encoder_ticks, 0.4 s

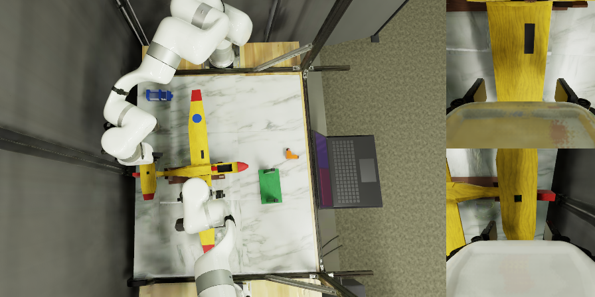R joints -30 23 -96 2 70 144, 297 -15 236, 0 5 -100, 100 6 0, 73. L joints 13 -4 -50 -1 59 190, 91 134 157, -1 9 -100, -100 -6 1, 88. Camera 16 134 1284, -1 -17 -98, -100 3 0
1710,2310,955,2073,2850,3687,73,2199,2003,1476,2041,2723,4211,88

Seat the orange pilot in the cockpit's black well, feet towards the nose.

1833,2212,1063,2071,2843,3823,75,2199,2003,1476,2041,2723,4211,89
